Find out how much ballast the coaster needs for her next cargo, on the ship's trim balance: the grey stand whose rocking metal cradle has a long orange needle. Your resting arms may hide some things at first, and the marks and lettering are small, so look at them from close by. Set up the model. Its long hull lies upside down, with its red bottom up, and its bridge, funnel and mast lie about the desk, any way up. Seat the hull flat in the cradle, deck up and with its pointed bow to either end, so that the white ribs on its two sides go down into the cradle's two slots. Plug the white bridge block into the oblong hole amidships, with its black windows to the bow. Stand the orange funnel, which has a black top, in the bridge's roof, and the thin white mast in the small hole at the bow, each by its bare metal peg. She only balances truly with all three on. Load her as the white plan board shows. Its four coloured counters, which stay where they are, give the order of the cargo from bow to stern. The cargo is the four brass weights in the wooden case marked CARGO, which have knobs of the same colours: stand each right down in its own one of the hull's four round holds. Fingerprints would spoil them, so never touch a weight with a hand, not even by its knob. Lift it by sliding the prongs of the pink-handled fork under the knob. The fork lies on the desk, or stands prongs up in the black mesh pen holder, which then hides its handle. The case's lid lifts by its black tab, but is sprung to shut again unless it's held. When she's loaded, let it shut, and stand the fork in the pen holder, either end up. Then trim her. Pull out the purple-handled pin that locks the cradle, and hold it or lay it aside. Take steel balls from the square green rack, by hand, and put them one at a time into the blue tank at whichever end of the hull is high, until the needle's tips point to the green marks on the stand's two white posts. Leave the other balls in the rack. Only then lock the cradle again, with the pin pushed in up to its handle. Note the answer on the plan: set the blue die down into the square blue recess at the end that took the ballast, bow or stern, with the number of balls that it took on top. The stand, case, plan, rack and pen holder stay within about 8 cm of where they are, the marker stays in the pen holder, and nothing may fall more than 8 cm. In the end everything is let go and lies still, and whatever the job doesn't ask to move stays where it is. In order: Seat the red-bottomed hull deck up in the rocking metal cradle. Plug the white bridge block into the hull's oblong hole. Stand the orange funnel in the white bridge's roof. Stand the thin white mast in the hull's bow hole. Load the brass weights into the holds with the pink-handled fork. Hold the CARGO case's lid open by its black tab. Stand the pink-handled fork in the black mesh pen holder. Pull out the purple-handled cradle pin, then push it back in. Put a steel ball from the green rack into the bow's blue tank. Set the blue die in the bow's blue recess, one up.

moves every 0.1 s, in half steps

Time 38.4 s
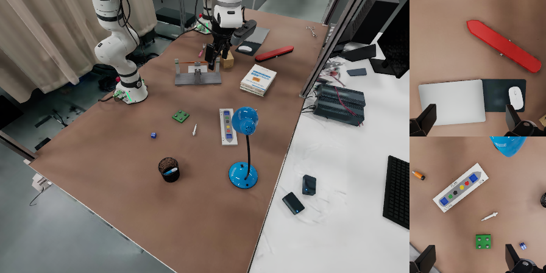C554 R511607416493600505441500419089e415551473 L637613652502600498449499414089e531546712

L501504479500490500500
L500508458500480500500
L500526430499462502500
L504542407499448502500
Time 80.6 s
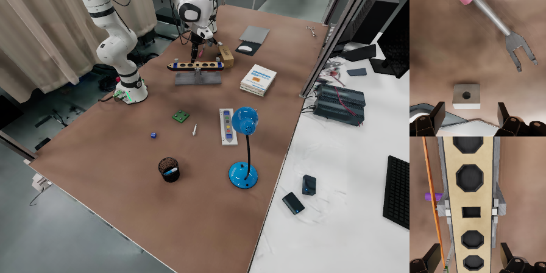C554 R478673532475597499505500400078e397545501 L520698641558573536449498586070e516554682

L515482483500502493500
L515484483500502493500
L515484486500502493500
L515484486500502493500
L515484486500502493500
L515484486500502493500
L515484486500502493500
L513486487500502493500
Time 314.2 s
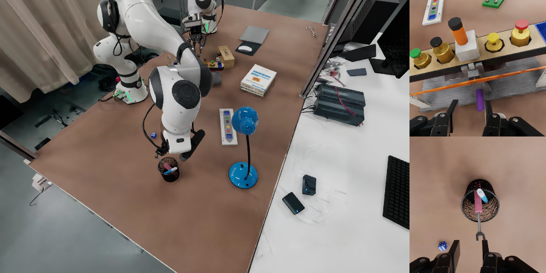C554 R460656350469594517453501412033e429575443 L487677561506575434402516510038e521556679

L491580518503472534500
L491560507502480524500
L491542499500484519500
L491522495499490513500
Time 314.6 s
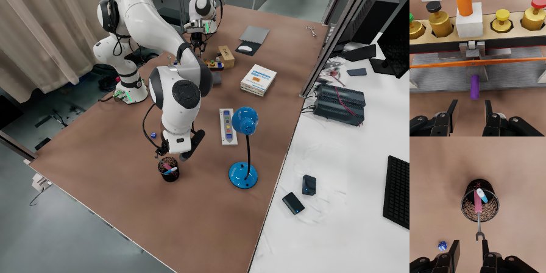C554 R460656350469594517453501412033e429575443 L486688564503577437400503499038e525561674

L493510496497494510500
L495502497498496508500
L497500498497496505500
L496498500497496505500
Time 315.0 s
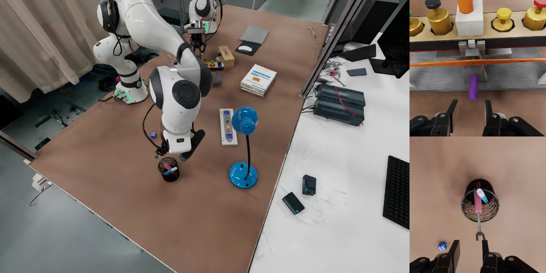C554 R460656350469594517453501412033e429575443 L486689563503577437400502498038e526562673

L497500501497496505500
L497500501499496506500
L497500501499498506500
L497500501499498506500
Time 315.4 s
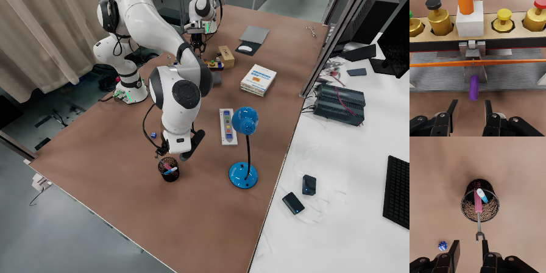C554 R460656350469594517453501412033e429575443 L486689563503577436400502498038e526562673

L496500502499498506500
L496500502499498506500
L495500501
L493500503
L496514491499498506500
L498526480499498506500
L500542465499496506500
L499554455499496506500
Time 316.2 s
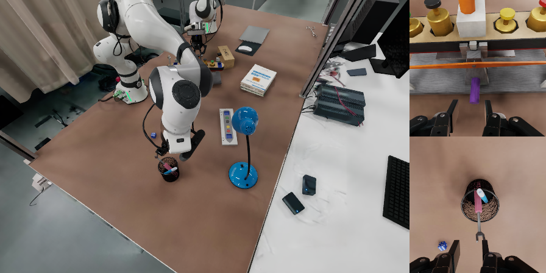C554 R460656350469594517453501412033e429575443 L487691561503577436400502497038e527564670

L496556456499496506500
L494552459
L492544463
L493536465
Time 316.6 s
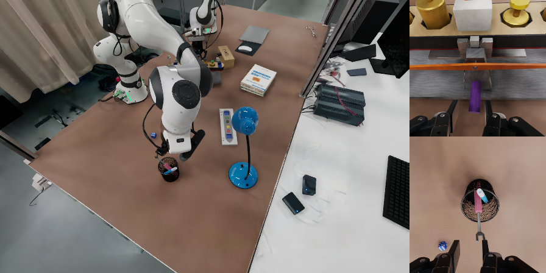C554 R460656350469594517453501412033e429575443 L488698556503577437400501496038e530570665

L492528470
L493524473
L493516480
L494510487
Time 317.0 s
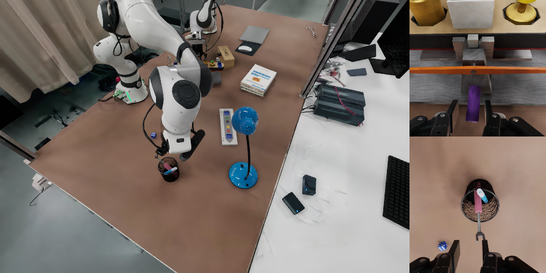C554 R460656350469594517453501412033e429575443 L487702553503577437400500495038e531575661

L495504492
L496500495
L496500495
L496498495
L496500495
L496500495
L497500498
L497500498
L497500498
L497500498
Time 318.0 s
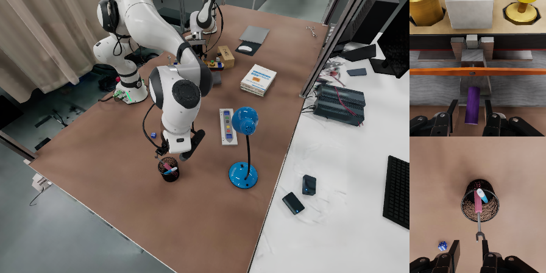C554 R460656350469594517453501412033e429575443 L487702552503577436400500496038e532575661

L497500498
L497500498
L497500498
hold
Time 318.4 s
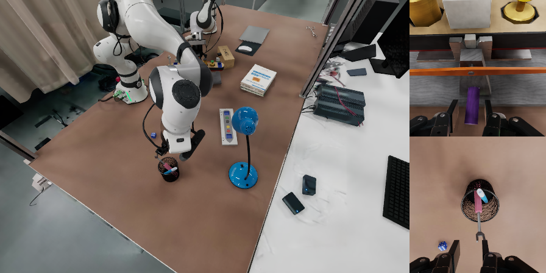C554 R460656350469594517453501412033e429575443 L487702552502577436400500497038e532575661

hold
hold
hold
hold
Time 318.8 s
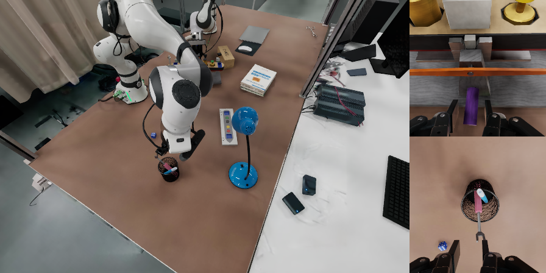C554 R460656350469594517453501412033e429575443 L487702552502577436400499496038e532576660

L500498500500500500462
L500500500500500500462
L502500501500500500466
L502500501500500500476
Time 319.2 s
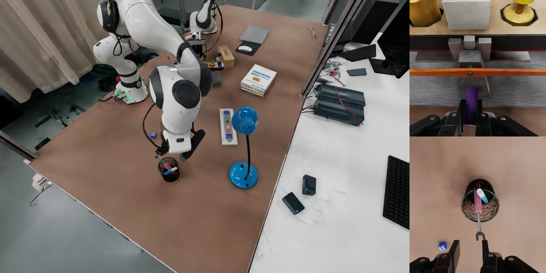C554 R460656350469594517453501412033e429575443 L487702552502577436400499496016e532576660

L502500501500500500484
L502500501500500500484
L502500501501500498484
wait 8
L500500512
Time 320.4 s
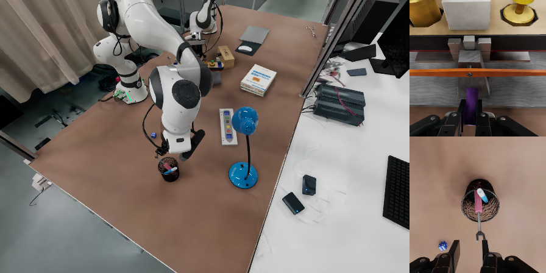C554 R460656350469594517453501412033e429575443 L487702552503577436400500496016e532576660

L498498522500500500490
L499498537
L498498550
L499498564
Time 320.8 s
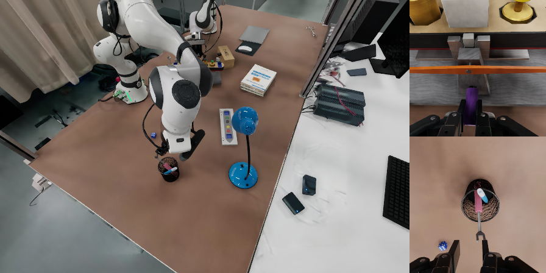C554 R460656350469594517453501412033e429575443 L486702553503576435400500495016e532575661

L498498573
L498496573
L498496566
L499494553
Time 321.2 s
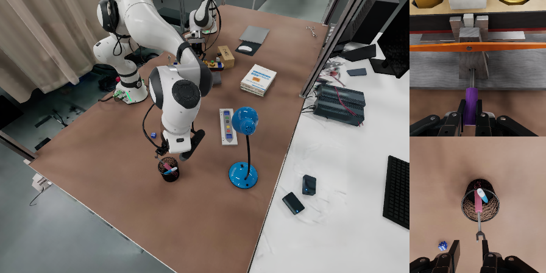C554 R460656350469594517453501412033e429575443 L486703560503577436400500496016e532572663

L501492538
L506488525
L510486518
L510484515
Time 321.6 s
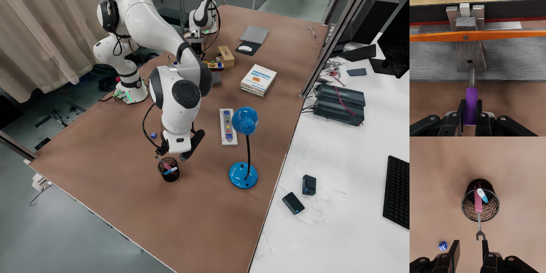C554 R460656350469594517453501412033e429575443 L485703562502577437400500496016e532572664

L510484515
L508484514
L508484514
L507486516
L507486516
L508486514
L508486514
L508486514
L508486514
L508486514
L508486514
L506488510
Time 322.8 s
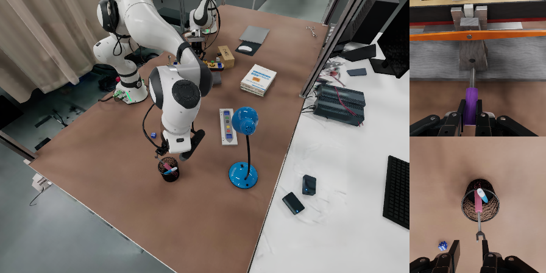C554 R460656350469594517453501412033e429575443 L486702563502577436400500496016e532571665

L503492507
L501496503
hold
hold
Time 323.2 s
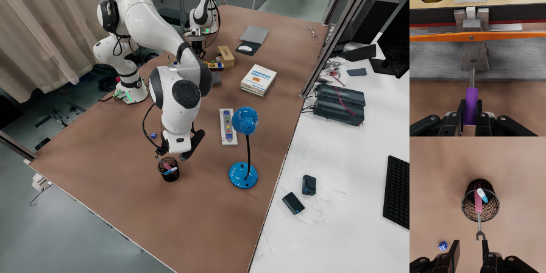C554 R460656350469594517453501412033e429575443 L486702564503577436400500496016e531570666

hold
R500500519500504500500
R503500539
R506500580498512499500
R508500612498518499500
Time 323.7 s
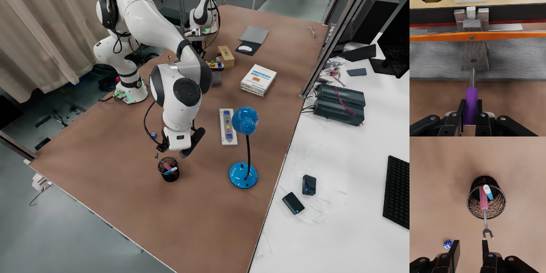C554 R460656356469593519450501414033e428571447 L486702564503576436400500495016e531570666

R510504648498528499500
R507506672499534497500
R504516684499540497500
R498524690499544497500
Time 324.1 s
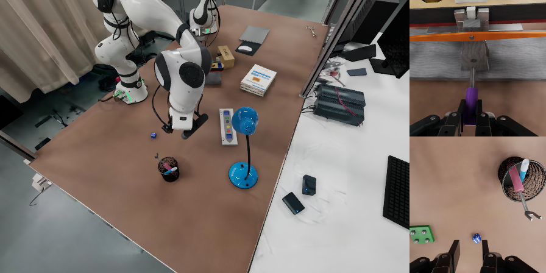C554 R464657379471593524436500423033e422560459 L486702564503576436400500495016e531570666

R495536688499544497500
R493546684501546498500
R493560680501544498500
R496572675502542497500
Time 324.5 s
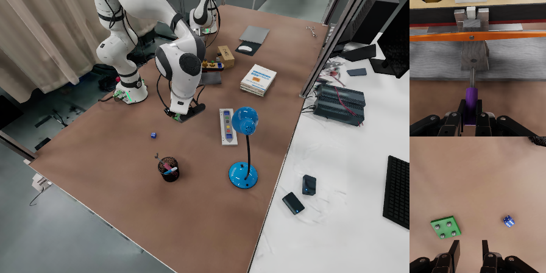C554 R464662402474592529423499436033e413552469 L486702564503576436400500495016e531570666

R498584667502540497500
R501590659505538496500
R500590637505532496500
R501588619503528495500
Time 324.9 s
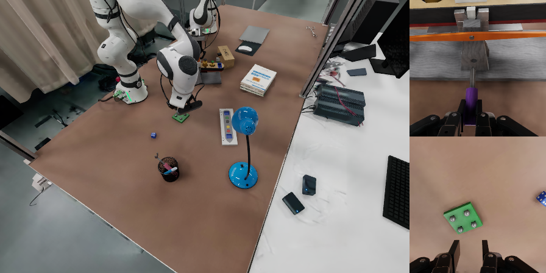C554 R464675426477591534414498448033e407548474 L486702564503576436400500495016e531570666

R500580593502522497500
R501572577502520497500
R503558558500516496500
R506548541500514496500
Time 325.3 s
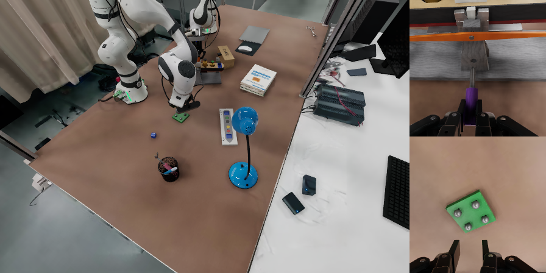C554 R462687441479591536411498454033e406548476 L486702564503576436400500495016e531570666

R508534526500512496500
R509524517500510496500
R510516506500510496500
R512510500500510496500
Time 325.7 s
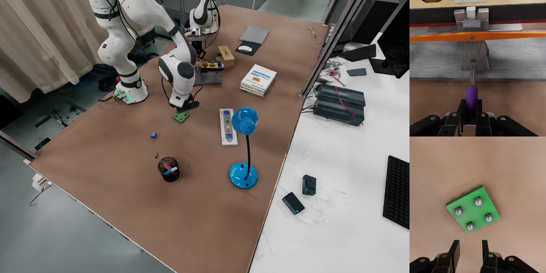C554 R462691444480591536411498455033e407548476 L486702564503576436400500495016e531570666

R511508497502508497500
R512506496502508497500
R512506496502508497500
R512506496502508497500
R510506494502508497500
R510506494502508497500
R510506494502508497500
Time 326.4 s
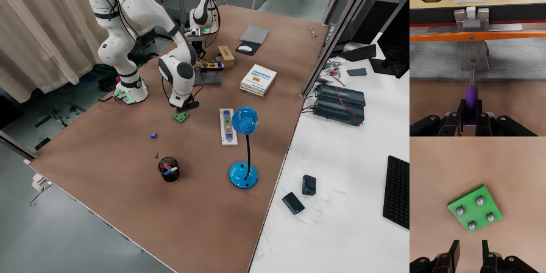C554 R463691445481591537410499457033e407548476 L486702564503576436400500495016e531570666

R510506492499506497500
R508506491
R505506491
R504506493
